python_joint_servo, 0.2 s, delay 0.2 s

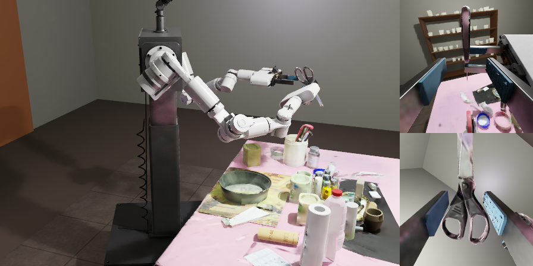R joints -47 75 50 -62 142 32 44, 660 -78 407, 55 82 17, -65 55 -52, 48. L joints -109 -104 145 -94 38 34 -33, 600 -24 418, 81 -58 3, -58 -81 -13, 53. Torso joints 154. Base. Camera 33 -2029 905, 6 94 -34, 100 -7 0
right.servo_j([-0.827, 1.307, 0.881, -1.075, 2.482, 0.566, 0.771])
right.gripper.move(0.048)
left.servo_j([-1.911, -1.813, 2.528, -1.638, 0.659, 0.586, -0.584])
left.gripper.move(0.053)
torso.move(0.154)
base.move(0.000, 0.000, 0.000)

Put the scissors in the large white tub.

right.gripper.move(0.004)
left.servo_j([-2.104, -1.880, 2.528, -1.456, 0.631, 0.593, -0.685])
base.move(0.000, 0.000, -0.001)
